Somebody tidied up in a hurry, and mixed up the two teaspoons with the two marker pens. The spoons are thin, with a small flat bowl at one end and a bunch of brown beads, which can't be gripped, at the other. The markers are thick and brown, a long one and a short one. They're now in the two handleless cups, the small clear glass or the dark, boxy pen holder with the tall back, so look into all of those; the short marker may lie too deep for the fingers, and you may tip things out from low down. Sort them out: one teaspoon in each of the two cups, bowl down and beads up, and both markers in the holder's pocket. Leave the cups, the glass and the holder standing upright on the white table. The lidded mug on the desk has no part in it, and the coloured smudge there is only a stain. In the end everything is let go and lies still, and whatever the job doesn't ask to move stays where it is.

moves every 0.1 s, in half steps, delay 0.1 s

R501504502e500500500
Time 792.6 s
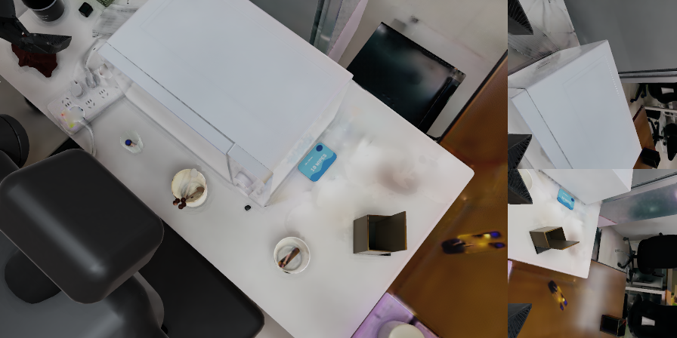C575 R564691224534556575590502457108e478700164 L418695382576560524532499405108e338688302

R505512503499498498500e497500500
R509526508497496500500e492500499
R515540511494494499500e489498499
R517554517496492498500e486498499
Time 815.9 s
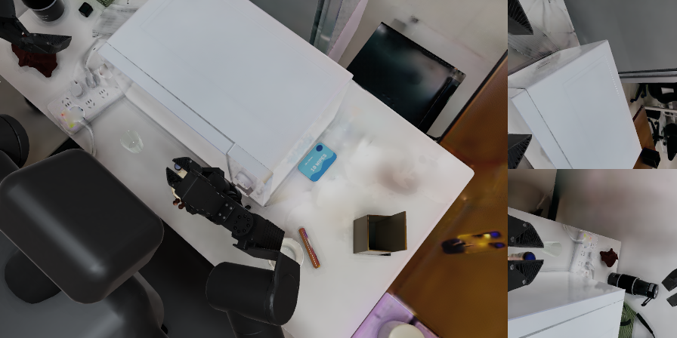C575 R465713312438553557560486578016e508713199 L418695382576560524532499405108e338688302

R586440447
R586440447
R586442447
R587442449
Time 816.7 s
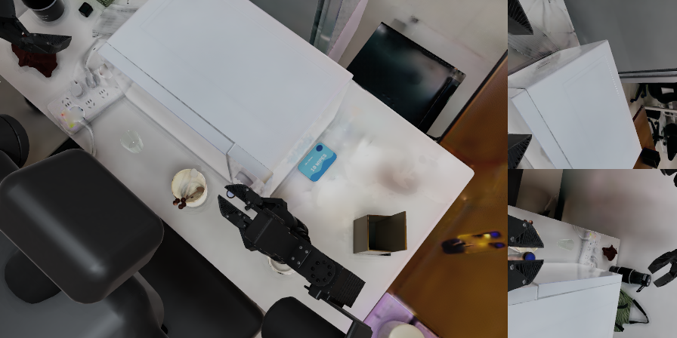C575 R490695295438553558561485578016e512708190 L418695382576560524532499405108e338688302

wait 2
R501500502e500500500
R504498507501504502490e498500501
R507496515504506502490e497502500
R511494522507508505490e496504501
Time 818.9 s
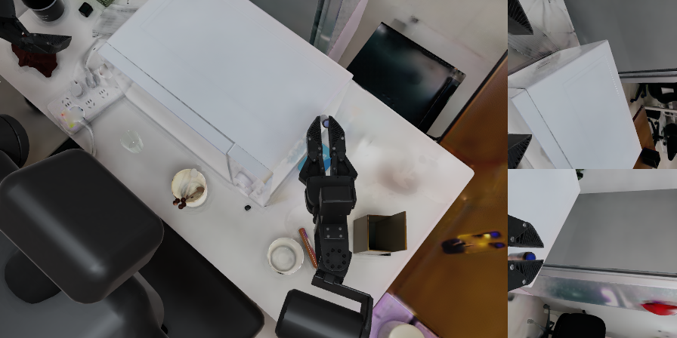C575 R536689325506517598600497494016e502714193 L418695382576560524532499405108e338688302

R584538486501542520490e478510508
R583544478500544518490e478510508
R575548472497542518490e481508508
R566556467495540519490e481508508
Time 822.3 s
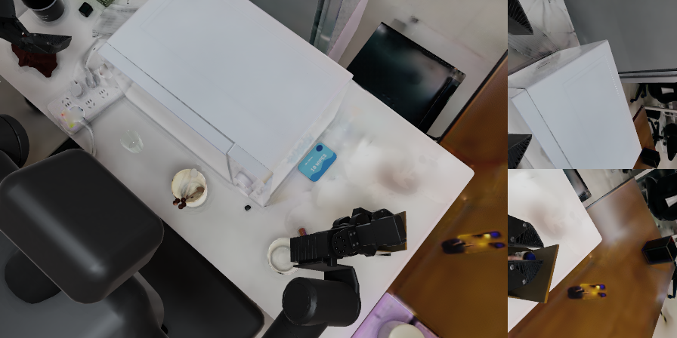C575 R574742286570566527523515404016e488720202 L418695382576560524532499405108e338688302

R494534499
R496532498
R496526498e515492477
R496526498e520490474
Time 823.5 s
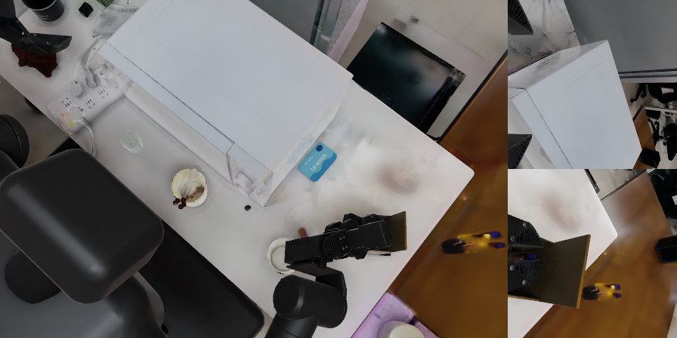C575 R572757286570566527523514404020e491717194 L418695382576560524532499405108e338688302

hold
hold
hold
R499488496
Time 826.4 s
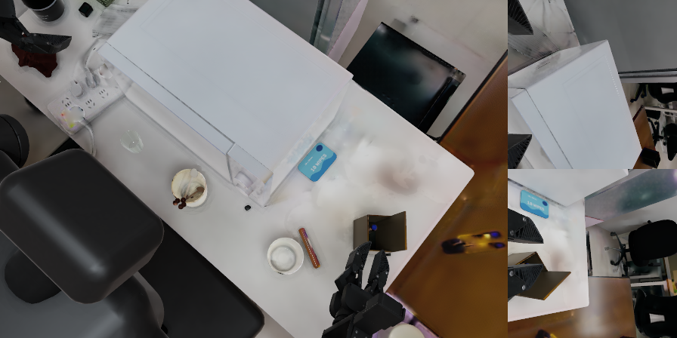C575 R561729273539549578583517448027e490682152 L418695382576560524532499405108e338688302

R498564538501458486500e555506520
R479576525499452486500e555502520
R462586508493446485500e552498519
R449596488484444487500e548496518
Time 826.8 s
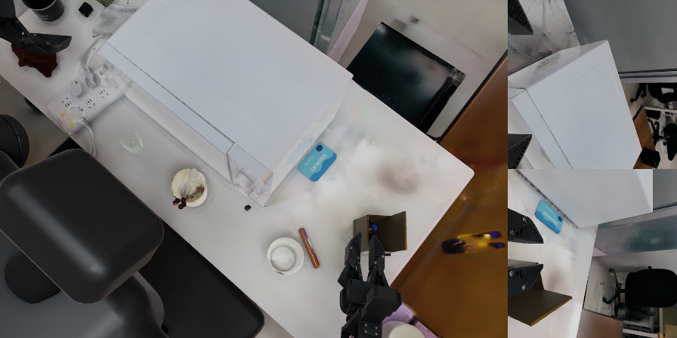C575 R559742279516545588597507478027e501683156 L418695382576560524532499405108e338688302

R442596470480446488500e545492517
R439592454480448491500e540490514
R442586442479452494500e534492513
R452574438481460495500e527492511
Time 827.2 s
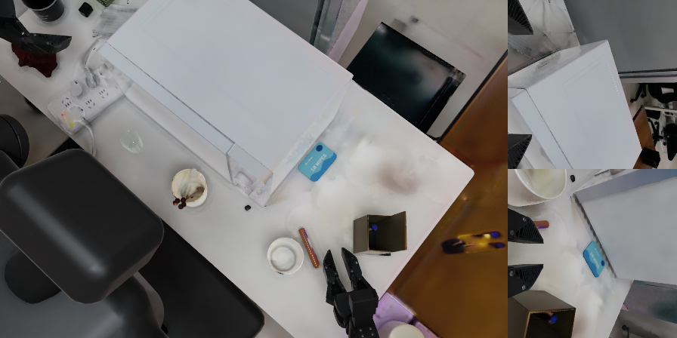C575 R546761272486556582598499518027e509682159 L418695382576560524532499405108e338688302

R465554448485470497500e519494508
R481532467492482499500e512496505
R494512487497494500500e505498503
R499502496
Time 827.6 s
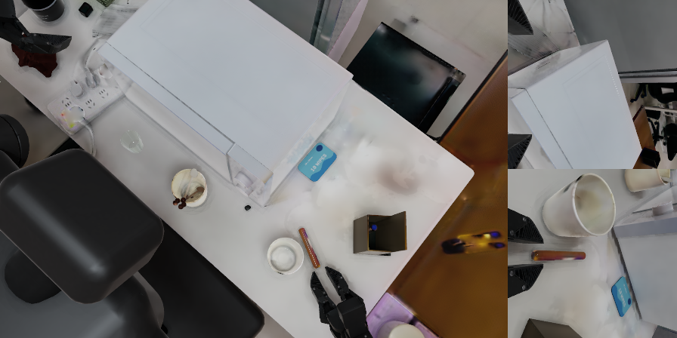C575 R540770263472563572593500536027e513681160 L418695382576560524532499405108e338688302

hold
hold
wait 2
R496508511
R492514519
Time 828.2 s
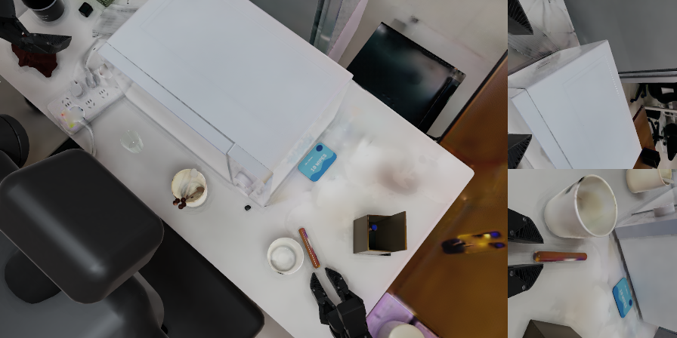C575 R540771263472563572593500536027e513680160 L418695382576560524532499405108e338688302

R491518523
R492516519
R492516519
R492518522
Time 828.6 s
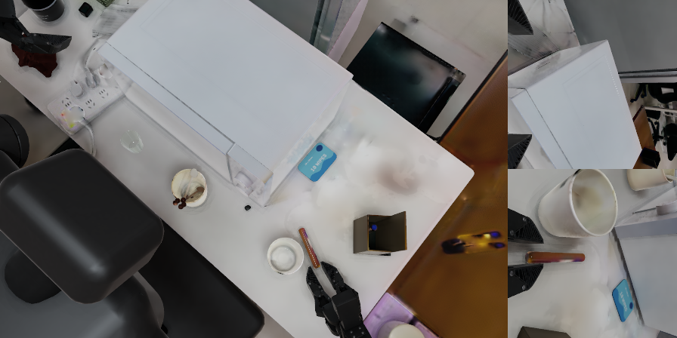C575 R538774267472564572593500536027e512685162 L418695382576560524532499405108e338688302

R491520523
R492518522
R497510513498500501480
R501502504498500501480
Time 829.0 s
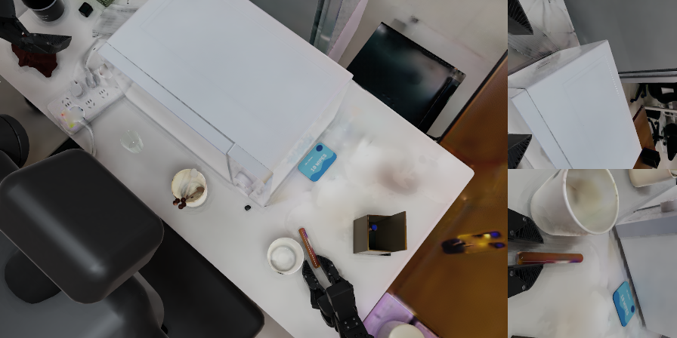C575 R536777271472564572593500536024e512689165 L418695382576560524532499405108e338688302

R501500502500498500485
R498500501500498500491
R498500501500500500491
R497500500500500500491
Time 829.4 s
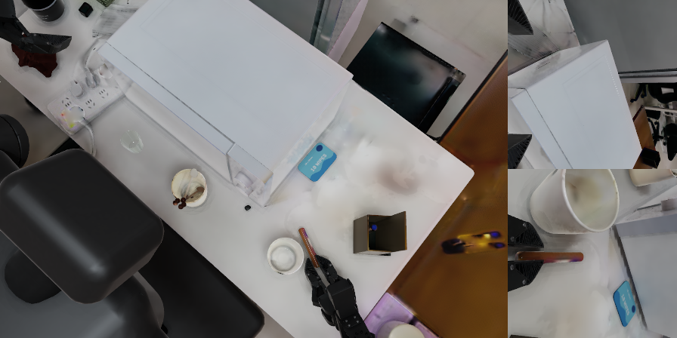C575 R537778271472564572593500536016e512689165 L418695382576560524532499405108e338688302

R497480500
R500460500
R503426500
R502404499
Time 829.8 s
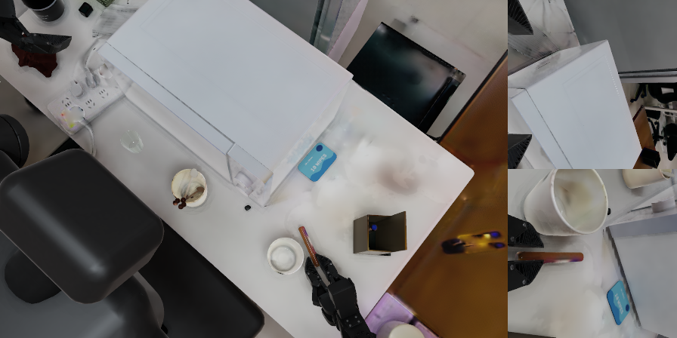C575 R536772271472564572593501536016e513685163 L418695382576560524532499405108e338688302

R499438498
R496484495
R496504495
hold
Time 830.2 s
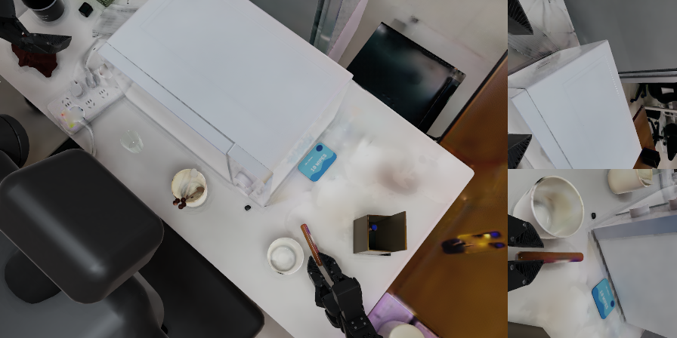C575 R536762271472564571593500537016e516676160 L418695382576560524532499405108e338688302

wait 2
R503498500500498497490e502498499
R506496501500492490490e507492502
R514490501496484480490e515484503
R521486503496478470490e524478507
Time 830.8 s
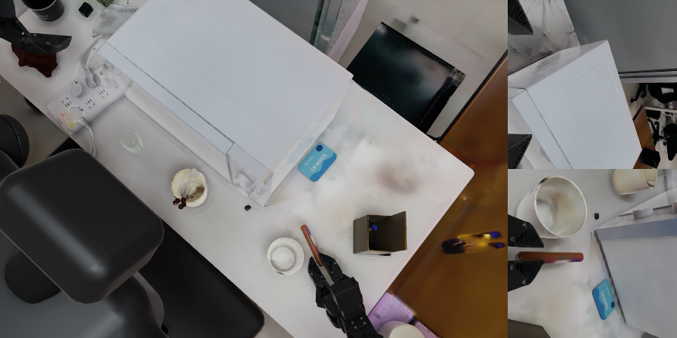C575 R537762271472566570592496540016e517675160 L418695382576560524532499405108e338688302

R528480506497470461490e530470509
R531476506494462455490e536464512
R536470506492458449490e540456514
R538466508493452444490e540450517
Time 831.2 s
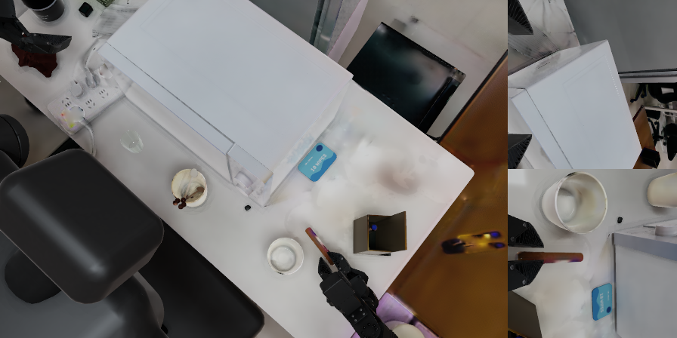C575 R543758271478576561575473560016e523669162 L418695382576560524532499405108e338688302

R540462508493448441490e542446520
R544460510489446439490e539442522
R546456512488444438490e539438525
R546454512488444438490e534436526
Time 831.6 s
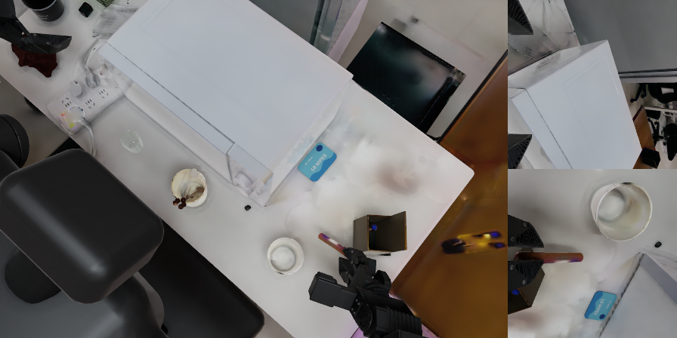C575 R552751272494587549531455584016e531658166 L418695382576560524532499405108e338688302

R546452512488444438490e530434527
R543452511487444440490e526436528
R543450514484446443490e521438529
R541450515484450446490e518440529
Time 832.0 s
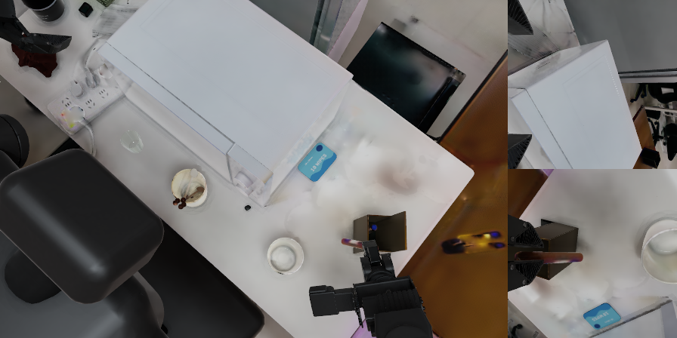C575 R561743274512589543481460589016e537647171 L418695382576560524532499405108e338688302

R535452515485454450490e513444525
R530458512487460456490e508450522
R526460512490466462490e505456519
R520468509490474469490e504464517
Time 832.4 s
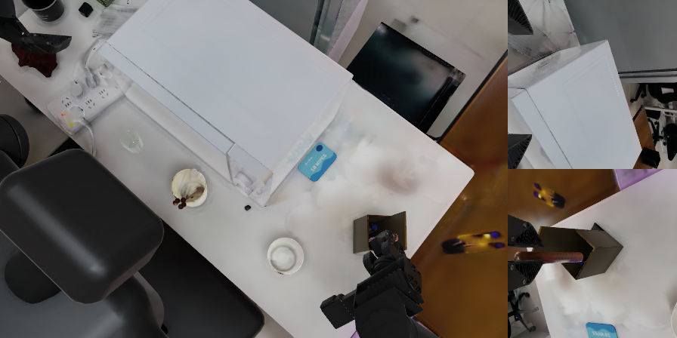C575 R570732278533585541439486578016e540635177 L418695382576560524532499405108e338688302

R515476509492480478490e503474513
R508486504494488487490e502486509
R504494502498496494490e500494503
hold
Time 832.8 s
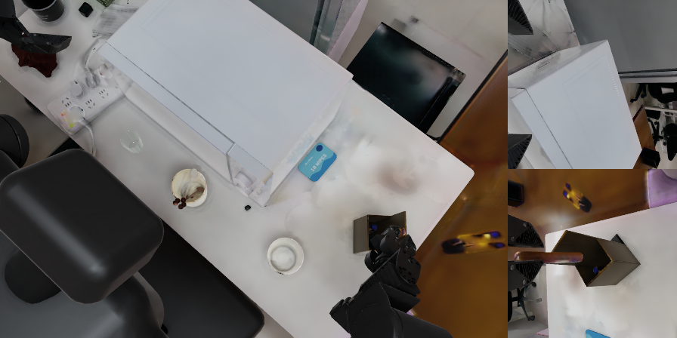C575 R572728279539582542429498570016e540630179 L418695382576560524532499405108e338688302

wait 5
R500512500503502497490
R500522503506506495490
R493534501507508496490
R491536502507508496490
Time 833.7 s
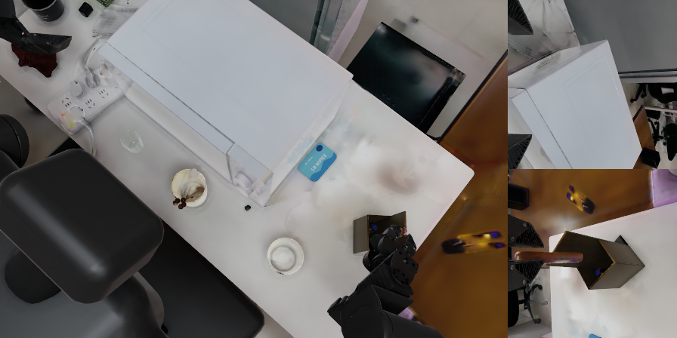C575 R573730280544579544430499572016e541632179 L418695382576560524532499405108e338688302

R493536501506508498490
R492536499
R492536496500502500490
R496534498
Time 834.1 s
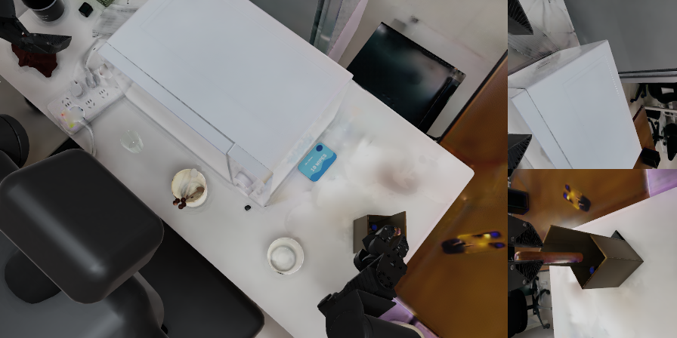C575 R572736281547576545433498575016e543636181 L418695382576560524532499405108e338688302

R495534497500502500490
R496534498
R495536497500502500490
R497526497
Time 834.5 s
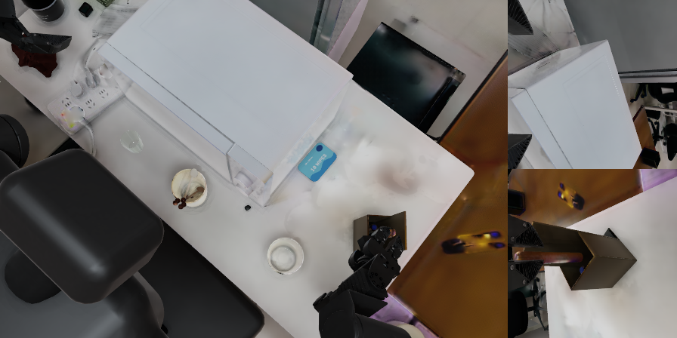C575 R572742281549575545434497575016e545637185 L418695382576560524532499405108e338688302

R496528495
R499528498
R496532498
R496534498
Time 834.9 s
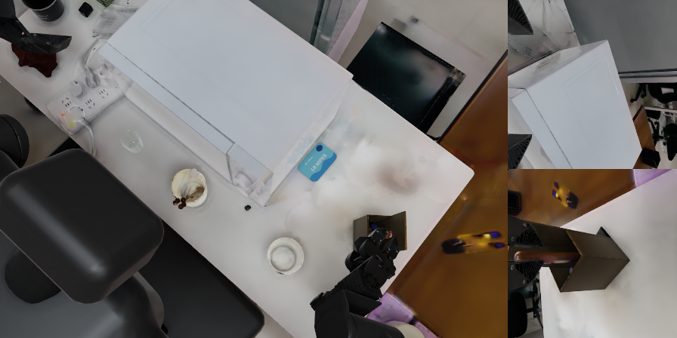C575 R571747281549575545435497576016e547639189 L418695382576560524532499405108e338688302

R497534497
R497534497
R497526497
R499512498500500500514
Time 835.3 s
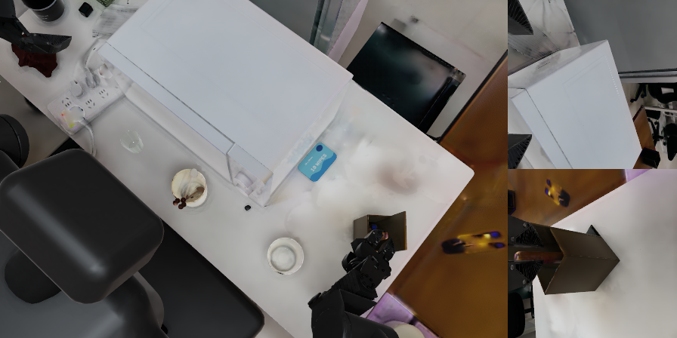C575 R571753281549575545435497576016e549641193 L418695382576560524532499405108e338688302

R500504500500500500507
hold
hold
hold
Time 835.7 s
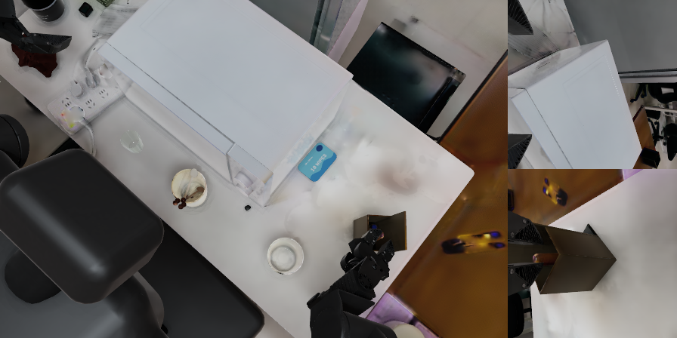C575 R570754281549575545435497576023e549642193 L418695382576560524532499405108e338688302

hold
R498490501
R494482505
R486454511
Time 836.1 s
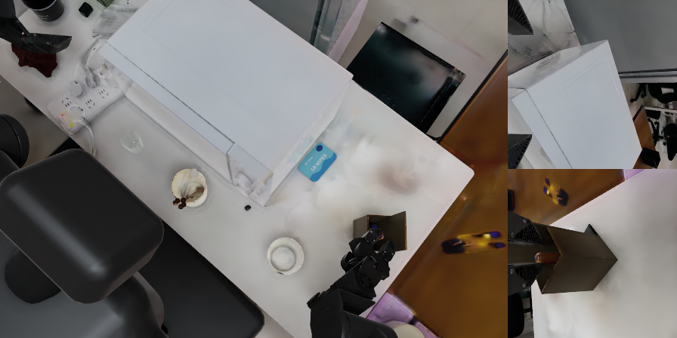C575 R570753281549575545435498576023e549641193 L418695382576560524532499405108e338688302

R480434516
R479414525503498503500
R479406525504496507500
R490416519506492516500
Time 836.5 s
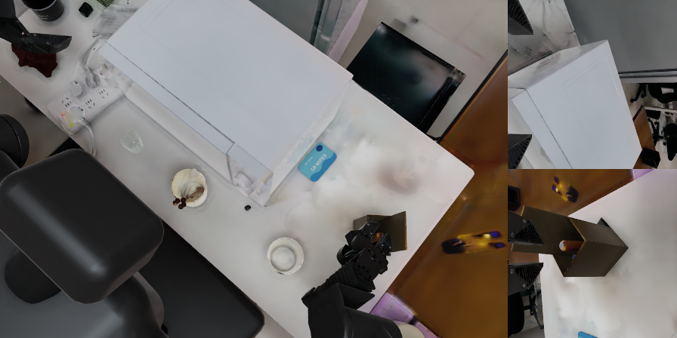C575 R565741284546577544434496575023e546637187 L418695382576560524532499405108e338688302

R499430514507488525500
R509440508509490526500
R514444507507490525500
R513466503506494513500
